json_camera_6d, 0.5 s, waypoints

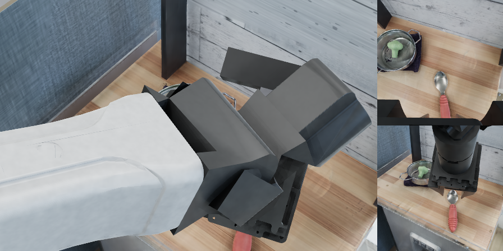R 56 90 560, 17 6 98, 94 28 -18, 41. Camera 588, 0 -58 -81
{"arm": {"position": [0.056, 0.090, 0.560], "rotation": [0.282, -0.959, 0.009, 0.945, 0.276, -0.178], "gripper": 0.041}}

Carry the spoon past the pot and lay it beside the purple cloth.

{"arm": {"position": [0.052, 0.130, 0.550], "rotation": [0.174, -0.985, 0.013, 0.979, 0.171, -0.110], "gripper": 0.040}}
